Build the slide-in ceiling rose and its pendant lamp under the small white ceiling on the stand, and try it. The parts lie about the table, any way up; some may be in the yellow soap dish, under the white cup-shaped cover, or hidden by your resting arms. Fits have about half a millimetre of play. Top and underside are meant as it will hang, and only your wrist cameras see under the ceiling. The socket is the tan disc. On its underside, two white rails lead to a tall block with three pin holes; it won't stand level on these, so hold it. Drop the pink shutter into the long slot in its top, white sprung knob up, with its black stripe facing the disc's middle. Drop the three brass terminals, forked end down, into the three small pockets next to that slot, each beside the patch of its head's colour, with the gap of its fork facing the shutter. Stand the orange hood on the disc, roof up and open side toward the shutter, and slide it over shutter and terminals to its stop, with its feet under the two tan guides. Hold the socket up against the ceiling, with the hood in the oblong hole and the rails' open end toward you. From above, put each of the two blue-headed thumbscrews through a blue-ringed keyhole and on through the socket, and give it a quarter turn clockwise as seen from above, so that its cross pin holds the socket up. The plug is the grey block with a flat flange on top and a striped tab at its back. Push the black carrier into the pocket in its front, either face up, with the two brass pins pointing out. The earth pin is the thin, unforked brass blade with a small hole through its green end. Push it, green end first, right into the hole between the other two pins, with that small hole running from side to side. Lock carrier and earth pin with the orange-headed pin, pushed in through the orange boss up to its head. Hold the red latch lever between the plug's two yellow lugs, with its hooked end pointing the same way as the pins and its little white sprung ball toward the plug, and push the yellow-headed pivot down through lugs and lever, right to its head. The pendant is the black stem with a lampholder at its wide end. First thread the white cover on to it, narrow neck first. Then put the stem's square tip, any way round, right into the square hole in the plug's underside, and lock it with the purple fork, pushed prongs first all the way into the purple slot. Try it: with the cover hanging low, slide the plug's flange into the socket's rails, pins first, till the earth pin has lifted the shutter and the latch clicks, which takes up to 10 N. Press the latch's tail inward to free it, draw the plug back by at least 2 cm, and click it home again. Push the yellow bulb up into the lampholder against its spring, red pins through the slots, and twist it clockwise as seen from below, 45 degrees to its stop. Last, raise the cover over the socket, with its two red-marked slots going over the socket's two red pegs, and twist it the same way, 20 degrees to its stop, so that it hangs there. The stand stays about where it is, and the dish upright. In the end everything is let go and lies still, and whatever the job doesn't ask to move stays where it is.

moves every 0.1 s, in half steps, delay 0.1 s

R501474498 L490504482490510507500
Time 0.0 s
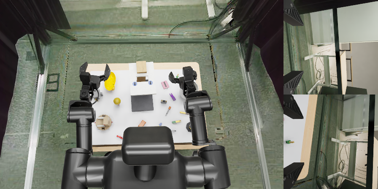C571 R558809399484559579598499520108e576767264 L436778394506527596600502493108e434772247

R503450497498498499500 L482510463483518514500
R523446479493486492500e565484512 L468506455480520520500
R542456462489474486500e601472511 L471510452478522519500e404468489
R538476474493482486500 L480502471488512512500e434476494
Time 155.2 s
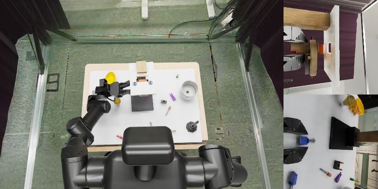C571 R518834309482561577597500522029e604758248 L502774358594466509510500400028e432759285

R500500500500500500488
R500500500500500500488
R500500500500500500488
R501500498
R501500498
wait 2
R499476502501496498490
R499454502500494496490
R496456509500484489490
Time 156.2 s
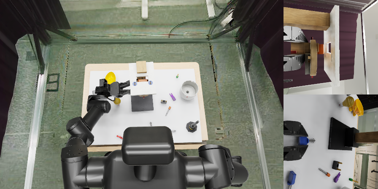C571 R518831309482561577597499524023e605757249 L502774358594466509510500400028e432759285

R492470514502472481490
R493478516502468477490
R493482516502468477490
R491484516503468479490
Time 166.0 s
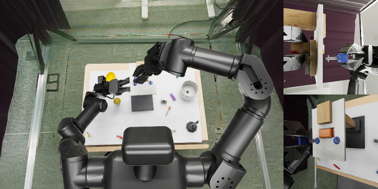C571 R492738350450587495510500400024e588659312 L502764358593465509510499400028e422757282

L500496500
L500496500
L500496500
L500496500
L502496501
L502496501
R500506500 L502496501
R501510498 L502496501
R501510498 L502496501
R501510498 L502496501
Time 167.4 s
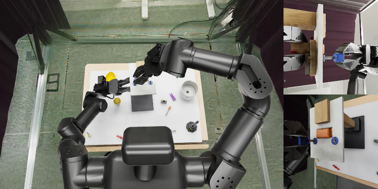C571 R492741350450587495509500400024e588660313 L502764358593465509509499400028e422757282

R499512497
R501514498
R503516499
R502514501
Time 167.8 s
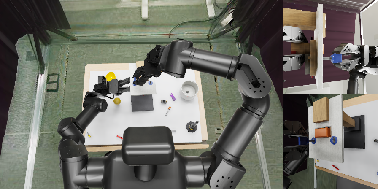C571 R492743350450586495510500400024e588661314 L502764358593465509509499400028e422757283

R502514501
R503516499
R503514499
R503514499
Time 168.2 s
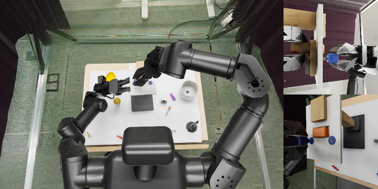C571 R492745350450586495510500400024e588663314 L502764358593465509509499400028e422757283

R503516499
R503514499
R503514499
R503516499
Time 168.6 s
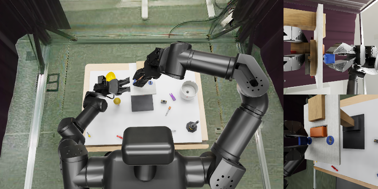C571 R492748350450586495510500400024e588664315 L502764358593465509509499400028e422757283

R504514500
R504508500
R504504500
R503504499
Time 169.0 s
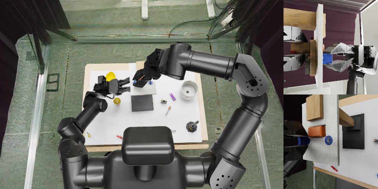C571 R492749350450586495510500400024e589664315 L502764358593465509509499400028e422757283

R503504499
R503502499
R503502499
R503502499
R503502499
R503502499499516497490 L498502499
R503502499499532497490 L496504498
R503502499501536498490 L496504498
R503502497501536498490 L496504498
R503502497500536500490 L496504498
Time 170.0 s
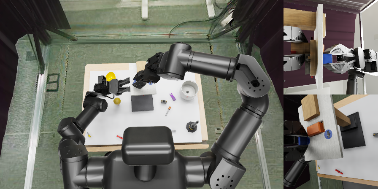C571 R492749350450587506488500401024e589664314 L502764358593465509509499400028e422757283

R505502498498536499490 L496504498
R505502498499536497490 L496504498
R505504498499536497490 L496504498
R505506498499536497490 L496504498
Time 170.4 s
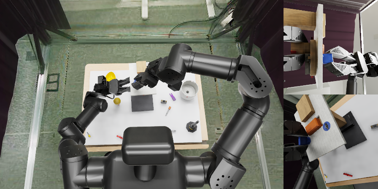C571 R491749350453586519461500408024e590664314 L502764358593465509509499400028e423757283

R505504498499536497490 L496504498
R503504497501536498490 L496504498
R504504495501536498490e504506502 L496504498
R504502495498536499490e503508503 L496504498
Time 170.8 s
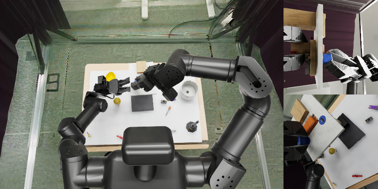C571 R491749350461587531438500422024e590663314 L502764358593465509509499400028e423757283

R503502497498536499490 L496504498
R502502496500536500490 L496504498
R502504496501536498490 L496504498
R502502496499536497490 L496504498
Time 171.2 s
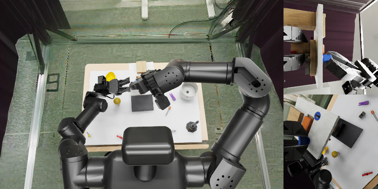C571 R492749350470587540419499441024e590664314 L502764358593465509509499400028e423757283

R502502496499536497490 L496504498
R502502496501536498490 L496504498
R502502496501536498490 L496504498
R502502496500536500490e474514514 L496504498
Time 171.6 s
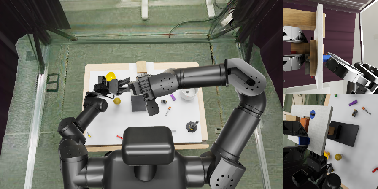C571 R491749350482587546406499465024e586664316 L502764358593465509509499400028e423757283

R502502496498538499490e471516515 L496504498
R499502497498538499490 L496504498
R499502497499538497490 L496504498
R499502497501522498490 L496504498
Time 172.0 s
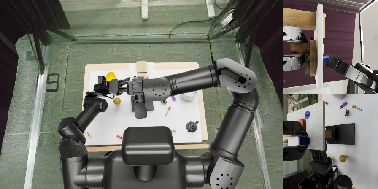C571 R491749350495587549400499491023e581666318 L502764358593465509509499400028e423757283

L498504499
L498504499
L498504499
L498504499
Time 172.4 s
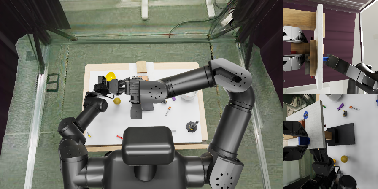C571 R491749350498587550400500497023e577666319 L502764358593465509509499400028e423757283

L498504499
L498504499
L498504499
R502500496498500499514 L500506500
R500500496498500499510 L501506503
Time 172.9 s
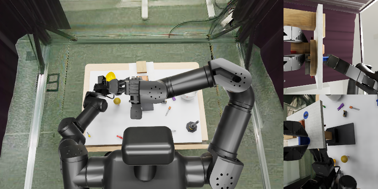C571 R491749350498587550400500497024e578666319 L502764358593465509509500400028e423757283

R505476489500496500507 L499506502
R507450484502494501500 L499506502
R530456478502484501500 L499506502
R551476475502476501500 L499506502
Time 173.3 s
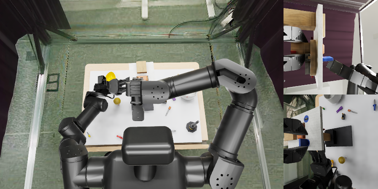C571 R494746346498588548400501493032e581665317 L502764358593464508509500400028e423757283

R557490475500476500500 L499506502
R557498475501476498500 L499506502
R557506475501472498500 L500506500
R553508476501476498500 L500506500
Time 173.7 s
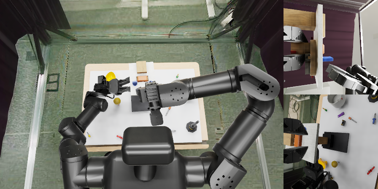C571 R505745340491588547403503475032e596665311 L502764358593464508509500400028e423757283

R553512476499476497500 L500506500
R553520471499472497500e566530466 L500506500
R547518478499476497500e555530470 L500506500
R542526475497476497500 L500506500
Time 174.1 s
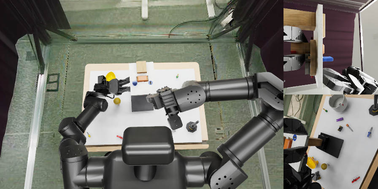C571 R517749334485589544410506457032e609668305 L502764358593464508509500400028e423757283

R546532472498474495500 L500506500
R540532474498478495500 L500504500
R536536474497476497500 L500504500
R535546472496474494500 L500504500
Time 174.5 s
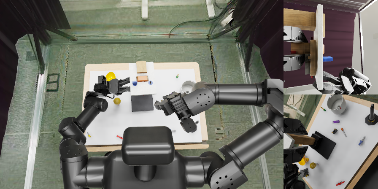C571 R525756328481590539419509441032e617673300 L502764358593464509509500400028e423757283

R533544475496478494500 L500504500
R527546475494478495500 L500504500
R525554474494474493500 L500504500
R523554478494478493500 L500504500
